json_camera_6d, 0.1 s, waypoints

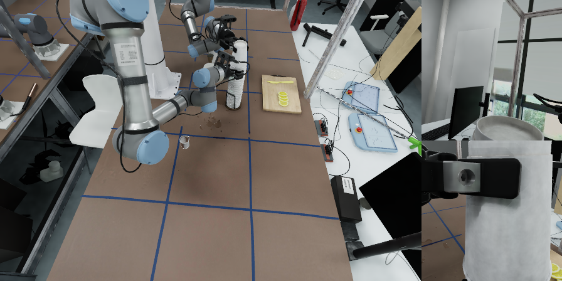R 136 -381 1147, 59 -37 72, 77 53 -35, 81. L 153 -449 1063, 50 69 -52, -86 31 -40, 71. Camera 1010, 2 -57 -82
{"right": {"position": [0.136, -0.381, 1.147], "rotation": [0.254, -0.763, -0.594, 0.769, 0.532, -0.354], "gripper": 0.081}, "left": {"position": [0.153, -0.449, 1.063], "rotation": [0.116, -0.647, -0.753, -0.860, 0.314, -0.402], "gripper": 0.071}}

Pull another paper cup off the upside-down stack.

{"right": {"position": [0.136, -0.380, 1.147], "rotation": [0.255, -0.764, -0.593, 0.769, 0.532, -0.355], "gripper": 0.081}, "left": {"position": [0.155, -0.476, 1.025], "rotation": [0.099, -0.639, -0.762, -0.863, 0.327, -0.386], "gripper": 0.069}}
